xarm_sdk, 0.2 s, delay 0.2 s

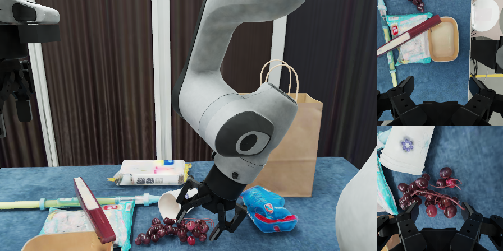R 397 -63 44, 11 44 -89, -20 -87 -45, 68. L 325 244 296, -3 -1 -100, -100 -1 3, 85. Camera -186 -27 462, 95 -3 -32, -3 -100 0
right.set_servo_cartesian([396.8, -63.0, 43.9, -153.3, -0.2, -13.2])
right.set_gripper_position(676)
left.set_servo_cartesian([325.0, 244.3, 295.8, 178.0, -0.5, -89.6])
left.set_gripper_position(849)

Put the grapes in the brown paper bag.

right.set_servo_cartesian([397.4, -63.5, 44.9, -153.4, 0.1, -13.2])
right.set_gripper_position(134)
